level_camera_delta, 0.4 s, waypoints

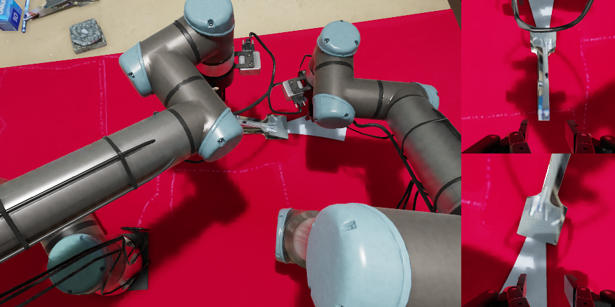R 201 865 398, 0 100 0, -31 0 95, 49. L -35 742 362, 0 100 0, 5 0 -100, 48. Camera 945, -1 95 30, 100 1 0

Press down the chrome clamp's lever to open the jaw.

R500477500500500500501 L499477500500500500502
